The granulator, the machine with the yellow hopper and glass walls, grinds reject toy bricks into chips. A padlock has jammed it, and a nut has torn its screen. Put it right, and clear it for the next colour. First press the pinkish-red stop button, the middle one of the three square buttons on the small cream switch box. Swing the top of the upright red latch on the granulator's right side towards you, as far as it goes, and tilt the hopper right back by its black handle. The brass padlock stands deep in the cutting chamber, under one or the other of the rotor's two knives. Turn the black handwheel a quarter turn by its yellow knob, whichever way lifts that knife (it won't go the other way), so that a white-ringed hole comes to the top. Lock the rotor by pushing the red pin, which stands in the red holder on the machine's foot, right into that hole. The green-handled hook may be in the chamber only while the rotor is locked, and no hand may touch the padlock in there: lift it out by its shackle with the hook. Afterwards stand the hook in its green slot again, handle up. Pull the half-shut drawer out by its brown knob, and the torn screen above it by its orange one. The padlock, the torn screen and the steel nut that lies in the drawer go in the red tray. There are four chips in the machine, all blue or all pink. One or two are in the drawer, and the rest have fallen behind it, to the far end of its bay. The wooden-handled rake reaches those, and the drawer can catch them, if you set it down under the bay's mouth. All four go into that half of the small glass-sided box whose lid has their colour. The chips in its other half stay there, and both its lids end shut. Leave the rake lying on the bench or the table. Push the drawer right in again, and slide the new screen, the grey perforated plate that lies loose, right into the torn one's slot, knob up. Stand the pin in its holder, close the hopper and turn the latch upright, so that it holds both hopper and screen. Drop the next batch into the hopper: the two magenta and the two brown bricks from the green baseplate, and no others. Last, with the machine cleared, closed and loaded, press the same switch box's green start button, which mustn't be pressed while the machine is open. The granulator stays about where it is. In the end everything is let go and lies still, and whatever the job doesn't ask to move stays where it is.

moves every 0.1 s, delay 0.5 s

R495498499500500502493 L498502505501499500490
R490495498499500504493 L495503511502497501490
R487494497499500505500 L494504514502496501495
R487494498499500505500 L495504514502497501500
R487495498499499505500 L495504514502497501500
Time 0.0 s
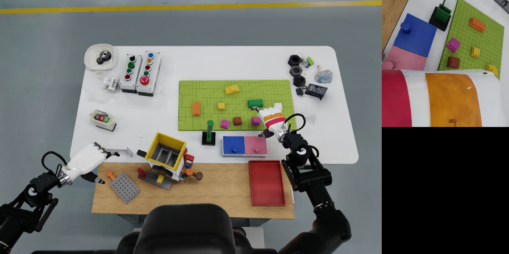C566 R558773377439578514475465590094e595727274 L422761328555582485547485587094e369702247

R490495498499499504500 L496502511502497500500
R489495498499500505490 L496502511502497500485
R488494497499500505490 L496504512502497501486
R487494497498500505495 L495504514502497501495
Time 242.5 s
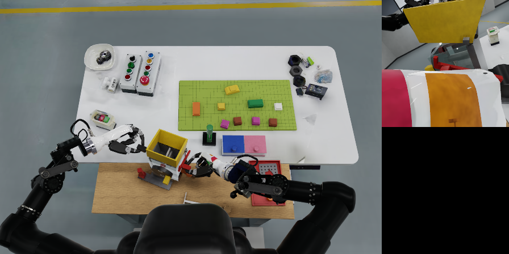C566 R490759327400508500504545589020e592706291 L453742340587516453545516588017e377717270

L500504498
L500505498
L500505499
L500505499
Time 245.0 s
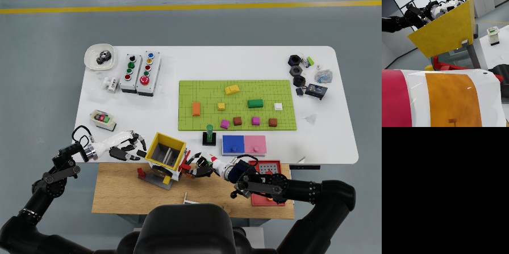C566 R490759327400508500504545589020e592704292 L452749337587516453545518588033e376719268

R502495505 L490498506
R503493507 L486498508
R504493508 L487498507
R504494509 L488498508502499502505
R504496509 L488499509503498503505
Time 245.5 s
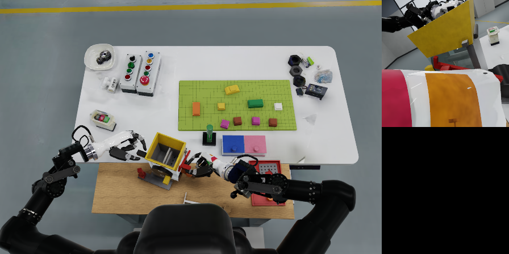C566 R490759327400508500504545589020e592704292 L452749337587516453545518588034e376719268

R503497508 L487498509503497503500
R504497509 L487498509503497503500
R504497509 L487498510503497503500
R503499507 L491498507502498502500
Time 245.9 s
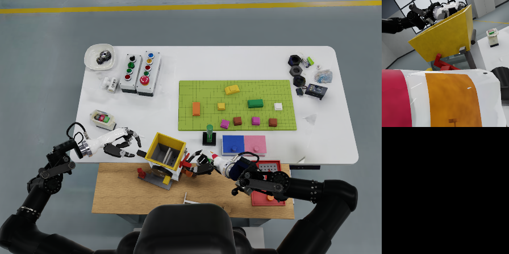C566 R491757329400508499503545589020e592703291 L447748340587516453545517588035e377718269

R503500506 L492498507503497503505
R503500506e499493502 L491498509505496505505e499502496
R503500508e499493502 L489498511506495506500e499501495
R503500506 L492503506504496504500
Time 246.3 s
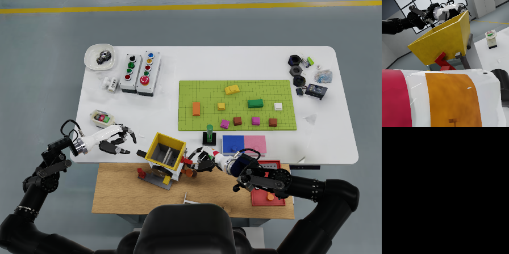C566 R492756332400508499503545589020e592702291 L443748343587521456541516590036e376717269

R502501503 L492502507504496505505
R501501503 L491500509505495506505
R501501502 L490499509505495506505
R502501502 L491500507504496505500
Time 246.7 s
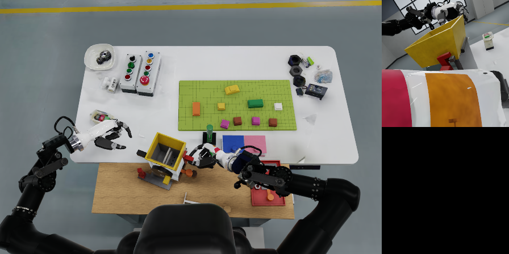C566 R493755334400508500504545589020e592700292 L439746347588529462536512593038e376716269

R502501503 L492500507504496504505
R501501503 L493500506504496504505
R501501502 L493501505503497504500
R502501502 L493501505503497503500
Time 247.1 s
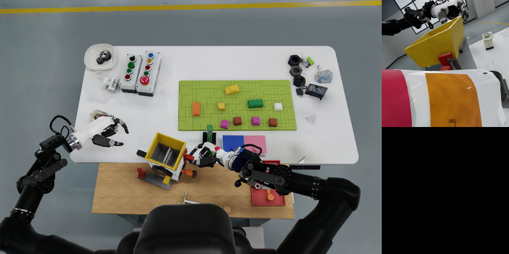C566 R493755335400508499503545589020e592700292 L436746351588537470529507595040e375716268

R502501503 L494500506503497503500
R501501502 L495501504502498503500
R501501502 L496500503502498502500
R502501503500501500524e499495502 L496499503502498502505
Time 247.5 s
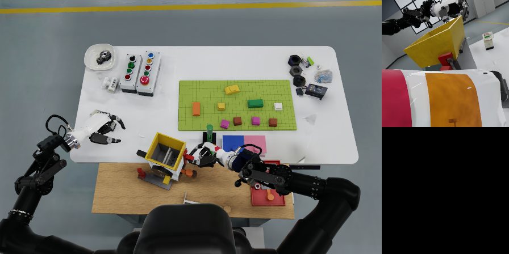C566 R493755335400508499503545589020e592700292 L433746354587543477524503597042e375715267

R502501503500501500524e499495502 L496501503501498503505
R502500502500500499515 L496501503501498502500
R500500500500500500505 L496499503502499502500
L496499502502499502500
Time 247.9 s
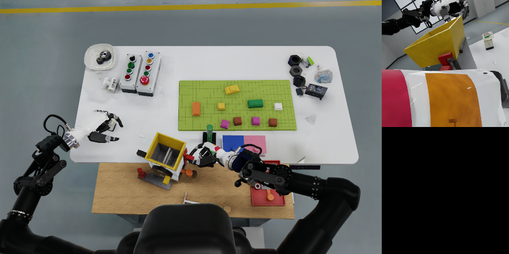C566 R493755335400508499503545589020e592699292 L431746356586547482520500598042e374714266

L497500503502498502500
L497500503
L497501502501499502500
L496500502501499502500
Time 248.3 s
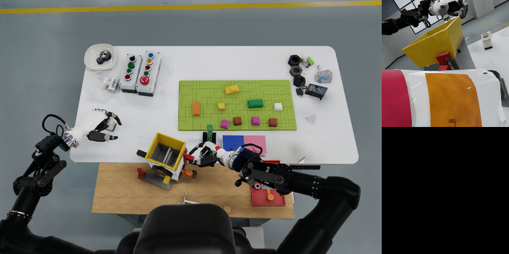C566 R493755335400508500504545589034e592698292 L430746357585550485518498598044e374714266

L496499503502498502500
L496499504502498502500
L497500503501498502500
L497501502
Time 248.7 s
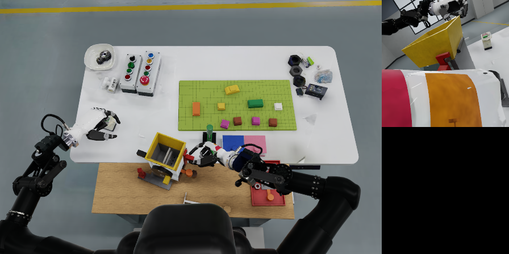C566 R494755336400508500504545589034e592698292 L429745359585552488517496599044e374714266

hold
hold
hold
hold
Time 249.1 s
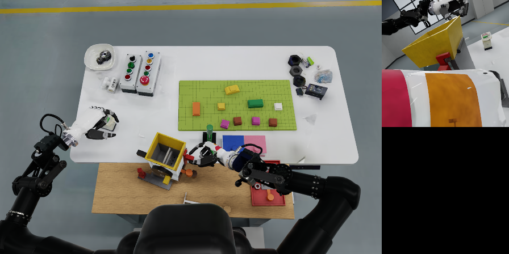C566 R493755336400508500504545589034e592698292 L428745360584554491514494599044e374714266

R512491502500500499500
R524483505501500498500
R532489514504499494505
R533501517505499491505
R534507520506499489505
R521505512504500493500
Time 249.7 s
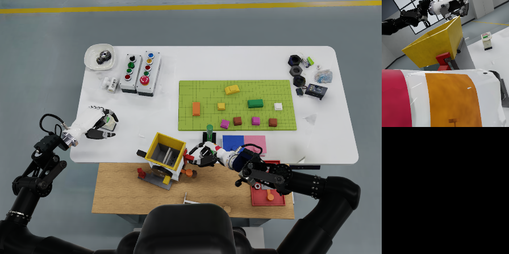C566 R494755335400508500503545589034e593698292 L427745360583555492514494599044e374714266

R521505513503500493506
R526508515504498490505
R533509521505499488500
R521506513503500492500
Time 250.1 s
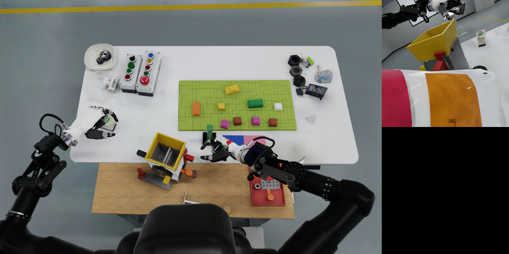C566 R505753340402517498505541591036e597692288 L427745360583555492514494599044e374714266

R521506513503499492505
R526508516504498489505
R531509521504499488505
R530510520504499488506
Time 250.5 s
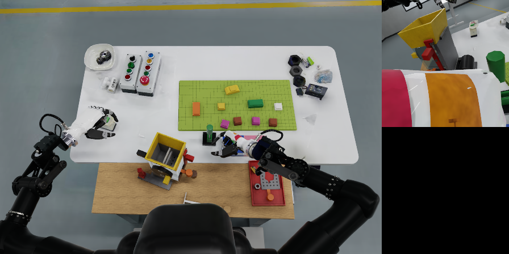C566 R515756345405530497508535593038e597689287 L427745360583555492514494599044e374714266

R530511520504498487505
R528510519504498488500e493493506
R528509519504498487506e492493507
R528510519504498486506
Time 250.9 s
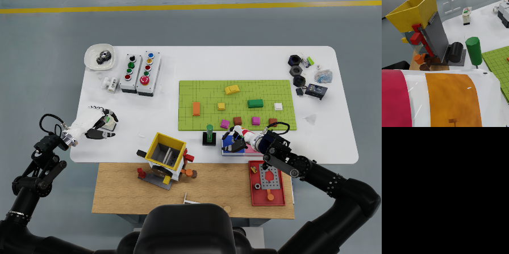C566 R525759351410543497510529595040e597688287 L427745360583555492514494599044e374714266

R525509518504498488500
R526510517504498488505
R528511518504497487505
R525510516503498488500
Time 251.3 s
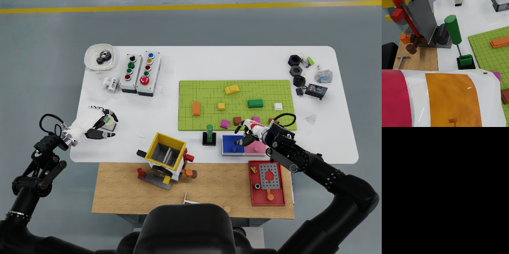C566 R537763358419558497512522597042e595686289 L427745360583555492514494599044e374714266

R524511517504498488500
R526512518505498487500
R525512516504499489500
R524514516503499489500
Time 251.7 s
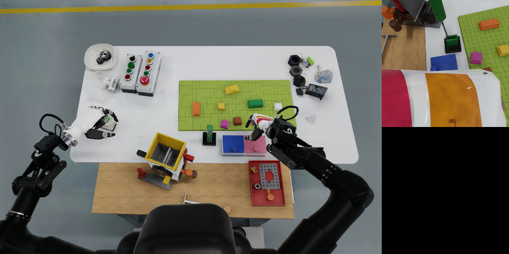C566 R548767365431572498512514598046e593686291 L427745360583555492514494599044e374714266

R526517518504499488500
R524517517505499488500
R524519516505499488500
R523520515504499488500
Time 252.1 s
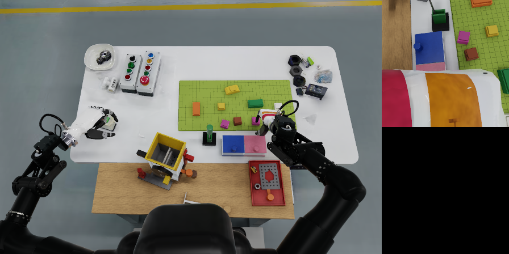C566 R559772372445583501511507599046e590687294 L427745360583555492514494599044e374714266

R521519513503500489500
R512512508502500493500
R510511506502500494500
R511511507503500494500
